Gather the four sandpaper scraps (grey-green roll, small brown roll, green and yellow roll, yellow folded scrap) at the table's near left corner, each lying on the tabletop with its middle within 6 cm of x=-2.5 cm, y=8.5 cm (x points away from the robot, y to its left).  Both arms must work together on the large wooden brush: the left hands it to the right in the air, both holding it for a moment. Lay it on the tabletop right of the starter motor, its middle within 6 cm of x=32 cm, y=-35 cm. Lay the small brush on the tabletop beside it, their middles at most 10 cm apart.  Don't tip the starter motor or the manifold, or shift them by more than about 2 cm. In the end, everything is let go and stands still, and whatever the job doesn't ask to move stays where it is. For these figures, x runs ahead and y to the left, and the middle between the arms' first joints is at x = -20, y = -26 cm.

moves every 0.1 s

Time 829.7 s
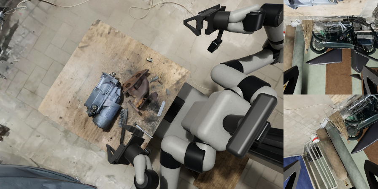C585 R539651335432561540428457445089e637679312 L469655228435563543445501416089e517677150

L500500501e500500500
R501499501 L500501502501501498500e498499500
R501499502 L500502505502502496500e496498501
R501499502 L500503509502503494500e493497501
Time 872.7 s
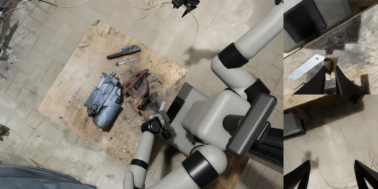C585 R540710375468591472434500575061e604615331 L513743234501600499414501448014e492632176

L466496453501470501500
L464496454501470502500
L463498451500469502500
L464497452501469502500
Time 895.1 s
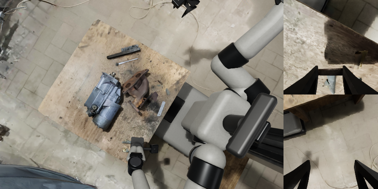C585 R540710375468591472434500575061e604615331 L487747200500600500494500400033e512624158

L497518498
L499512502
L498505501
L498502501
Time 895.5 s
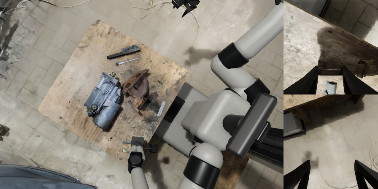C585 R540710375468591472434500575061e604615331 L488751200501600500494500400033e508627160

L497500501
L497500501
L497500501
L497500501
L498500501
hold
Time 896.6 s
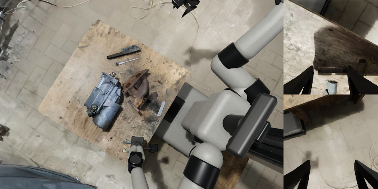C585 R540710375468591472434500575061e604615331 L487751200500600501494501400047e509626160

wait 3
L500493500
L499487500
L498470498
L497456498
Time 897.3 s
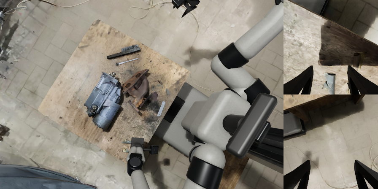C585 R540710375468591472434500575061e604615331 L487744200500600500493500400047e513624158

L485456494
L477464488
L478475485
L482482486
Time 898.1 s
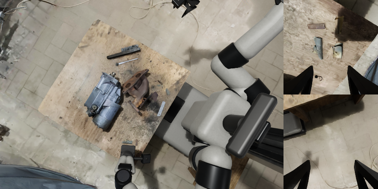C585 R540710375468591472434500575061e604615331 L477730194499600500493500400047e522620154

L502498501
L502498501
L501498501
L502498501
L501498501
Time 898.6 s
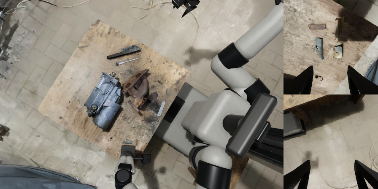C585 R540710375468591472434500575061e604615331 L477729194499600500493500400047e522620154

hold
hold
hold
hold
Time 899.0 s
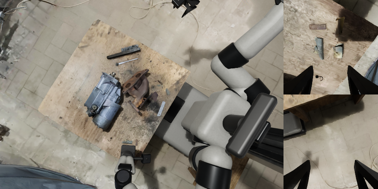C585 R540710375468591472434500575061e604615331 L477729194500600501493501400047e523619154

hold
hold
hold
hold
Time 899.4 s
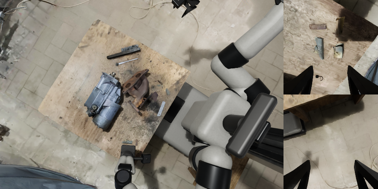C585 R540710375468591472434500575061e604615331 L477729194500600501494501400047e523619154

hold
hold
hold
hold
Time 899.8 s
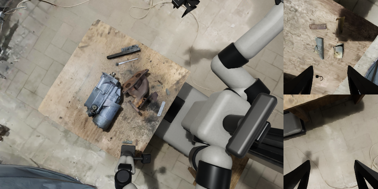C585 R540710375468591472434500575061e604615331 L477729194500600501494501400047e523619154

done
